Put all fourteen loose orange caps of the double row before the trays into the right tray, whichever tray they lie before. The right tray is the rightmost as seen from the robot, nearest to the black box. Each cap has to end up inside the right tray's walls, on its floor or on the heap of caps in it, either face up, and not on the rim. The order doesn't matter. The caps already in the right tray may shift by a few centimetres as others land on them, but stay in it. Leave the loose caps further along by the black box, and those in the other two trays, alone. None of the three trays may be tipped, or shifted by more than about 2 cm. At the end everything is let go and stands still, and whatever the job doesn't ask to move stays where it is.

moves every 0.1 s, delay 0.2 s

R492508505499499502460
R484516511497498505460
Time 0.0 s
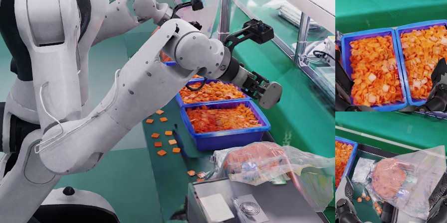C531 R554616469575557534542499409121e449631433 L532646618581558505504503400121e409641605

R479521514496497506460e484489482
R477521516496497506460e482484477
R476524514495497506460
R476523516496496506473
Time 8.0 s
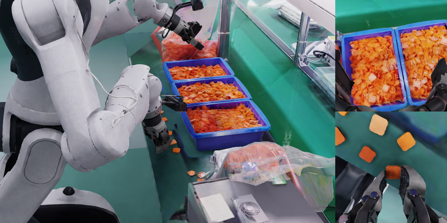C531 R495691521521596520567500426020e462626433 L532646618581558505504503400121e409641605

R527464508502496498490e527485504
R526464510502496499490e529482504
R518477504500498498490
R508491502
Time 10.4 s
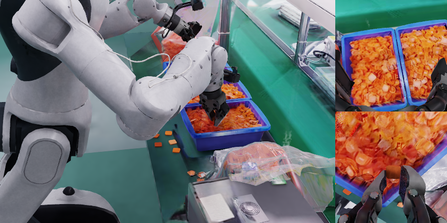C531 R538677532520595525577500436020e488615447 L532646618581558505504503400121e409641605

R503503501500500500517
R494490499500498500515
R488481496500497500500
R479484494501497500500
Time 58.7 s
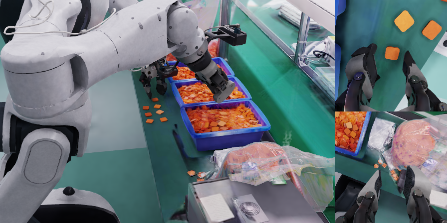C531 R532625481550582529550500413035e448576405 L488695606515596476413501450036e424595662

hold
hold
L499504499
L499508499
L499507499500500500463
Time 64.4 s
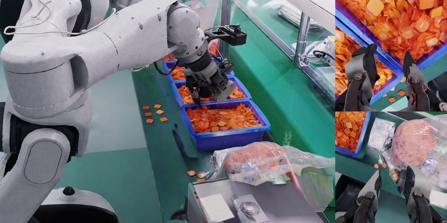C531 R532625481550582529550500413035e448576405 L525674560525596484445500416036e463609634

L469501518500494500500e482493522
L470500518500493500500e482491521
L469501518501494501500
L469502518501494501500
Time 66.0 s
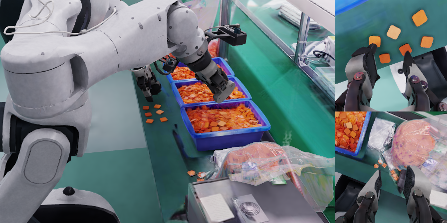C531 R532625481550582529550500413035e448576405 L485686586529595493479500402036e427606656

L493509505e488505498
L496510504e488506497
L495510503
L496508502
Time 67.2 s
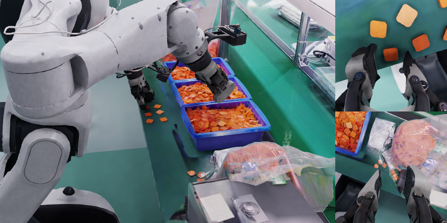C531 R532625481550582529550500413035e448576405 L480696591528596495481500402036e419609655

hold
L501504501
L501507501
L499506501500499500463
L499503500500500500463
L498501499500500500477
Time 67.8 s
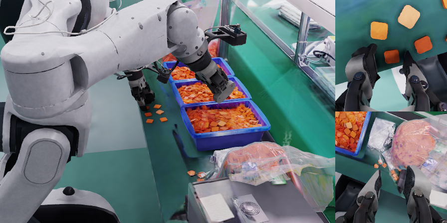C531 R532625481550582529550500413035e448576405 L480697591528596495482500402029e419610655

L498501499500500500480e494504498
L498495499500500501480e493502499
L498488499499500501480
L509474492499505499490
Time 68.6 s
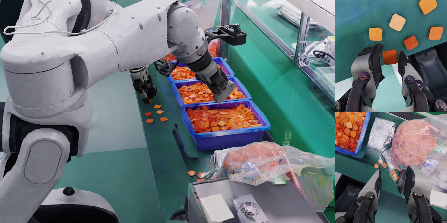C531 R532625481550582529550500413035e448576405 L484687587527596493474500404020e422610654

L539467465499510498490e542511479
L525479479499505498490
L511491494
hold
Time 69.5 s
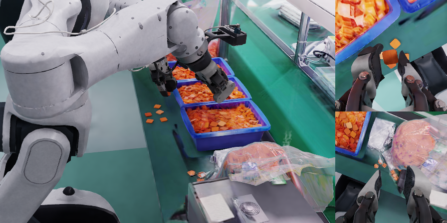C531 R532625481550582529550500413035e448576405 L500673570528595488461500408020e441616645

L521500476500499500490e531497481
L525500480
L529500484
L530500488
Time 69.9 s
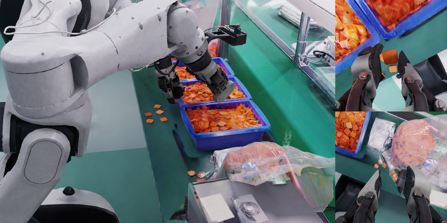C531 R532625481550582529550500413035e448576405 L506674559527595488461500408020e451618637

L532499493e522491487
L533499496e522488490
L534500499501499499490
L533501498
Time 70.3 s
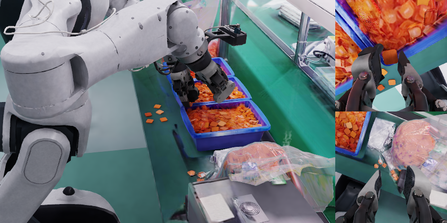C531 R532625481550582529550500413035e448576405 L518674555527595488461499408020e460617630

L532503497
L532504497
L527509498e515492487
L523512498500498500490e513492488
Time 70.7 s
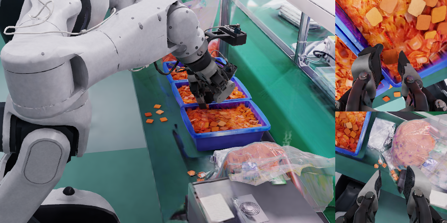C531 R532625481550582529550500413035e448576405 L531676554528595489462500408020e466614624

L512508501501499500517
L503502500500500500517
L494490504500500500514
L487481509
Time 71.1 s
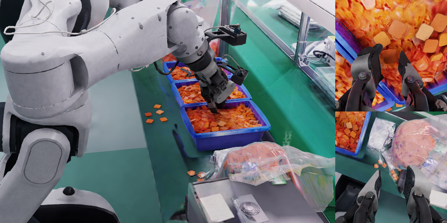C531 R532625481550582529550500413035e448576405 L538679553528595489464500407027e469612621

L480485514
L475493517500499500500e488492528
L470500519e485493529
L470500520
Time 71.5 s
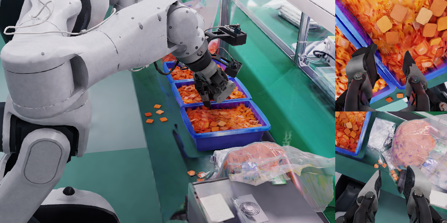C531 R532625481550582529550500413035e448576405 L532674557528595489464500407035e467611627

L469501519500499500500
L469502519
L469501518
L469501519
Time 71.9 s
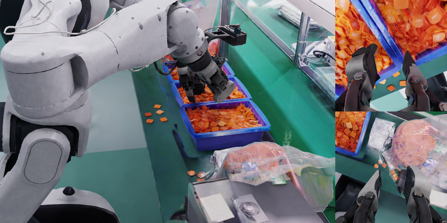C531 R532625481550582529550500413035e448576405 L520674565528596490465500406035e460609638

L469501519500499500500
L469502519
L470504519501499501500
L470506520
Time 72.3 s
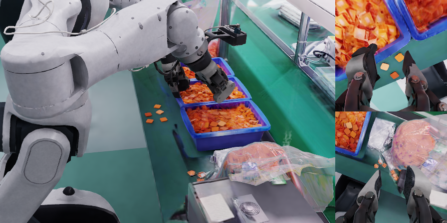C531 R532625481550582529550500413035e448576405 L508674572528595490466500406035e450607647

L472509521
L473513522500499500500
L478519522
L482524522500499502500
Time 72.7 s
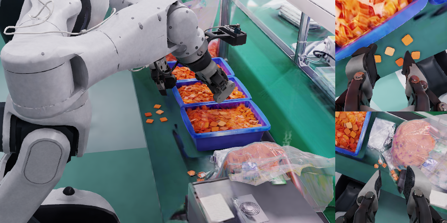C531 R532625481550582529550500413035e448576405 L498676581528595491468500405035e440605654

L490516514
L494515511
L496517510e488505500
L494520513501498501500e487505500
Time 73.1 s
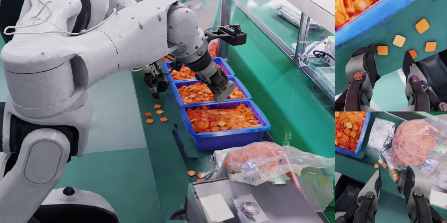C531 R532625481550582529550500413035e448576405 L492683587527596491468500405035e432603657

L497512508
L498509505
L499509504
L498510504
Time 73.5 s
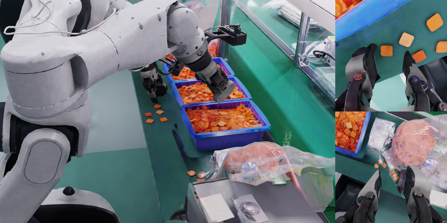C531 R532625481550582529550500413035e448576405 L491689591527596491470500405036e429605657

L498509503
L498508503
L498507502
L498507502
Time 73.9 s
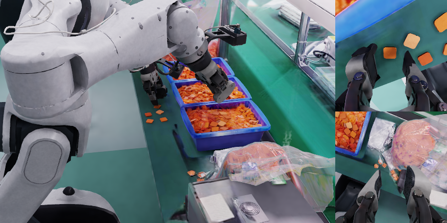C531 R532625481550582529550500413035e448576405 L491693592527596492470500405035e428605657

L498507501
L499505500
L499502499
hold
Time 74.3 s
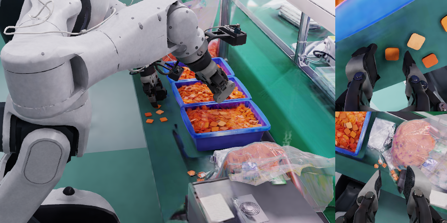C531 R532625481550582529550500413035e448576405 L491695593527596492470501405035e428606657

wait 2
L499504499
L499508499
L499507500500501500464
L499503500500501500464
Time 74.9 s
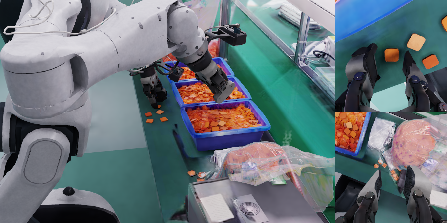C531 R532625481550582529550500413035e448576405 L490696593527596492470500405035e428606657

L499501500500500500477
L499501500500500500481
L499494500500500500481
L499488500500500500481
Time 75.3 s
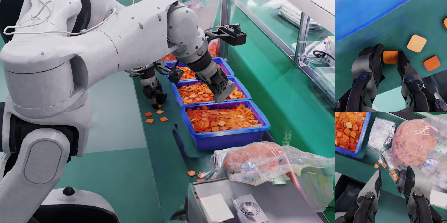C531 R532625481550582529550500413035e448576405 L491697593528596491469500405019e428606656

L505474490500502500490
L511463480500505499490
L519460465499506497490
L521463457499506497490
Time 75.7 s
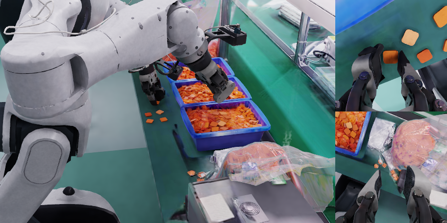C531 R532625481550582529550500413035e448576405 L490691591526596491467500406019e430606656

L522465452499507498490
L521466452499506498490e538513474
L514479471499504498490e522509484
L506492490
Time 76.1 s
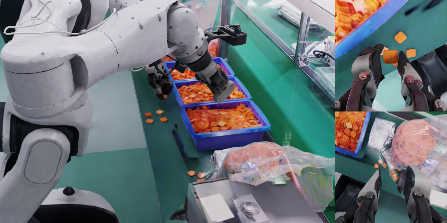C531 R532625481550582529550500413035e448576405 L497677574526596489459500409019e441608651

L502499501
L502499501
L502499501
hold
hold
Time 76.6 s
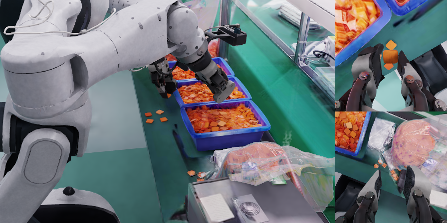C531 R532625481550582529550500413035e448576405 L499673569527595487457500410019e446611647

hold
L505500489
L509501478500502500490
L515501472500504500490
L518501474500504500490
L523500478500503499490
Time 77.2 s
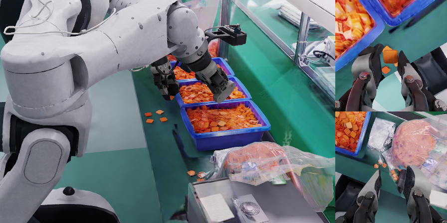C531 R532625481550582529550500413035e448576405 L502673563527595487455500410019e450612643

L525501482500503500490e524495482
L528501486500503500490e524491485
L531500489501503499490
L530501490500503500490
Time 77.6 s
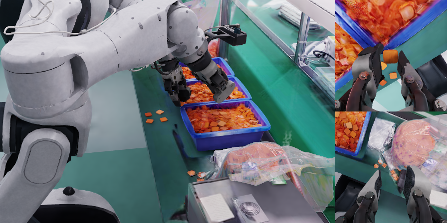C531 R532625481550582529550500413035e448576405 L510674555526595485452499412019e458613636

L530501491500503500490
L532500493500502500490
L532500492500503500490e518490483
L532503492e517490483
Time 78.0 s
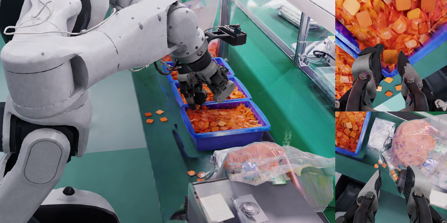C531 R532625481550582529550500413035e448576405 L523674551525596484447500415019e466610628

L531507493501503499490
L524512493500503500490
L520515495500502500490
L510509498501501500518
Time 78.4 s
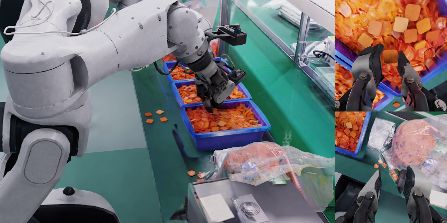C531 R532625481550582529550500413035e448576405 L536676547525595483443500418019e472608621

L503503499501501500518
L493491502500503500515
L485482505500505500500
L477486508500506500500
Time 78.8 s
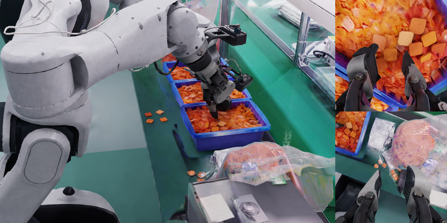C531 R532625481550582529550500413035e448576405 L539678547524596483441500419034e474608618

L471493509500506500500
L465500511500506500500
L464502511500506500500
L465503510500506501500e487495523
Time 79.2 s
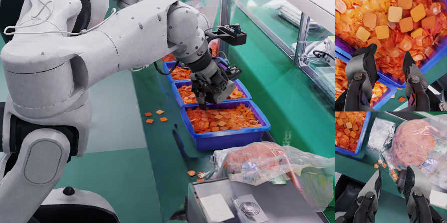C531 R532625481550582529550500413035e448576405 L530673550523595481434500424036e470606627

L465502510501506501500e487494522
L466502511501506500500
L466502511500505500500
L465505513500505501500
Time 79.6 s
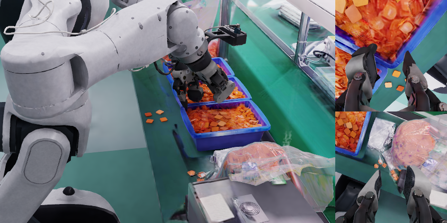C531 R532625481550582529550500413035e448576405 L517674553521596479429500430036e465605635

L466506513500506501500
L467509515500506500500
L468512516500506500500
L470515519501506501500
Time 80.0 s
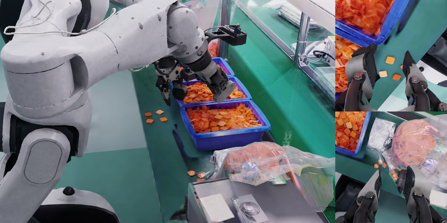C531 R532625481550582529550500413035e448576405 L503675559519596477423500436036e457604644

L473517520501506501500
L476520521500506501500
L478522522500505501500
L486514515
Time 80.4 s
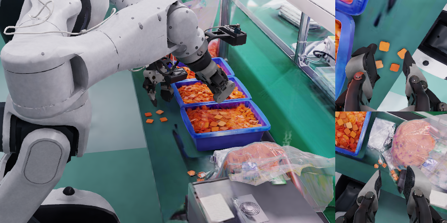C531 R532625481550582529550500413035e448576405 L493681567517596476417501444036e449602651

L487512512501502501500
L488513511500504500500
L486516513500504501500
L492510508
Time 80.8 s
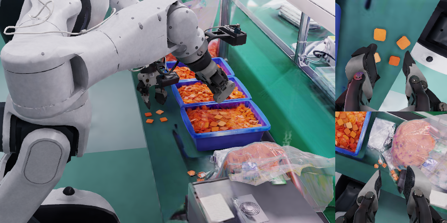C531 R532625481550582529550500413035e448576405 L487686573516596475414501448036e443601655

L494509506
L495510505
L493511506
L495509504
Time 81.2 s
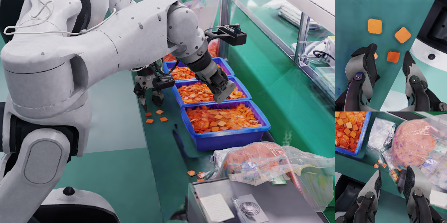C531 R532625481550582529550500413035e448576405 L485690576515596475413501451036e440600656

L495507504
L496507504
L495507504
L495507503
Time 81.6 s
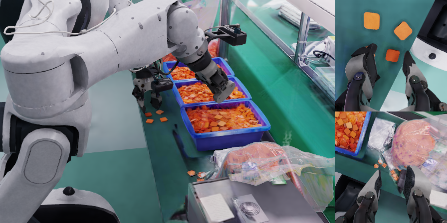C531 R532625481550582529550500413035e448576405 L484693577515596475413500451036e439600657

L496505502
L497503501
L498502500
L498501500
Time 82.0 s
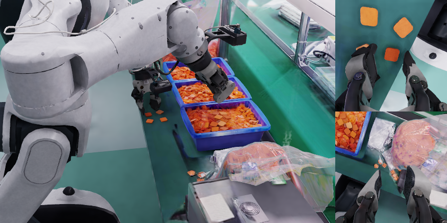C531 R532625481550582529550500413035e448576405 L483695578515596475413500451036e439600657

hold
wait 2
L500504501
L499508501
L499507500500500501463
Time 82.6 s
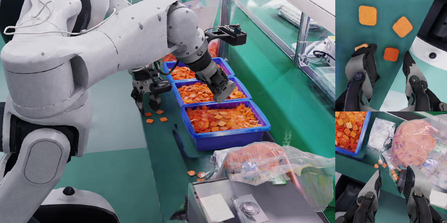C531 R532625481550582529550500413035e448576405 L482696578515596475413500451036e439601657

L499503498500500501463
L498501498500500500476
L498501499500500500481
L498494499500500501481
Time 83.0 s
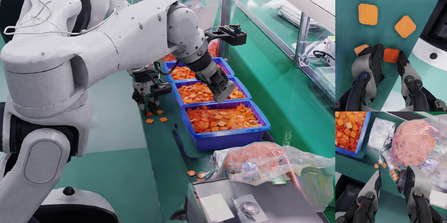C531 R532625481550582529550500413035e448576405 L483697579515596475413501450019e439601656

L498488499500500501481
L509474492
L519463485
L532460474498500497490
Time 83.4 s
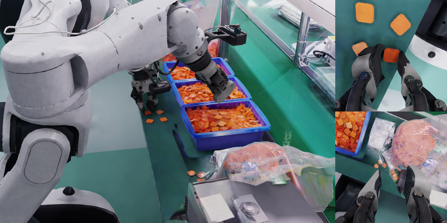C531 R532625481550582529550500413035e448576405 L481694579513596476413499450019e439600656

L537463468498501497490
L538465466
L539465467e531509477
L524478480e517507486
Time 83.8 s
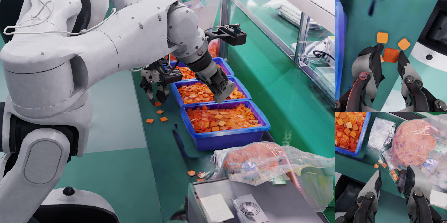C531 R532625481550582529550500413035e448576405 L492680569514596475413499450019e447600653

L509492491
hold
hold
hold
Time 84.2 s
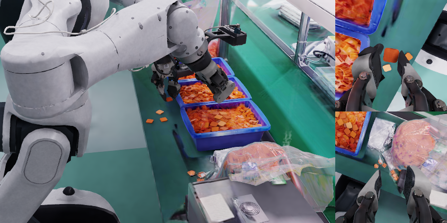C531 R532625481550582529550500413035e448576405 L500673562515595474413501451019e454602648

L511500496499499500490
L522500493499498500490
L529499491500497500490
L530499490
L530499490500498499490
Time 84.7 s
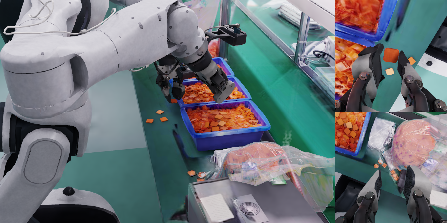C531 R532625481550582529550500413035e448576405 L505674560515596474414500449019e457603645

L531499491500497499490
L530500490500497500490
L530500490
L529502491500498499490
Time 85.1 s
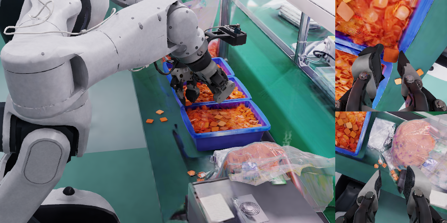C531 R532625481550582529550500413035e448576405 L515674557516596475416500446019e463604639

L529505491500497499490
L525509492500497500490
L521510494
L512506497500499500518
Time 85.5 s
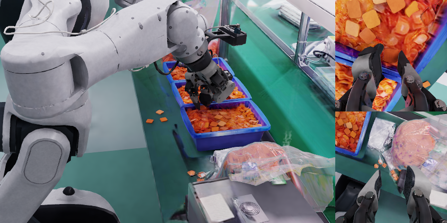C531 R532625481550582529550500413035e448576405 L528677553516596476418500443019e469605630

L504501499500499499518
L494490502500498499515
L487482505500497500500
L479486509499497500500
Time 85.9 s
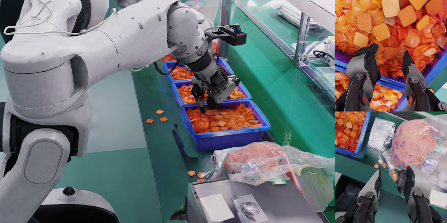C531 R532625481550582529550500413035e448576405 L531678552517596477419500441034e470605628

L474493510499496500500
L468499511500496500500
L468500509500497500500
L468501510500497501500
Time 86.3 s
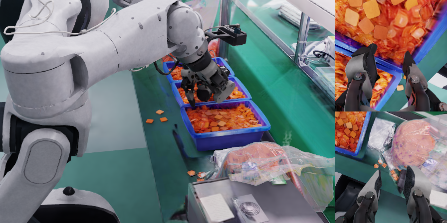C531 R532625481550582529550500413035e448576405 L524674555518596477422500437036e467605634

L468501511500497500500
L469503512501497500500
L468504512500497501500
L471507515500497501500
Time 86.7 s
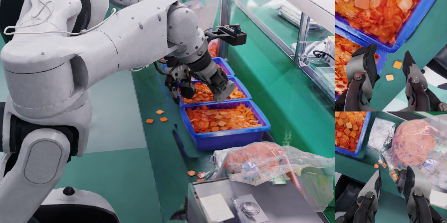C531 R532625481550582529550500413035e448576405 L510674560520596478426500433036e458605642

L473509518500497500500
L477513520500496500500
L480517521501496501500
L486520523501496501500
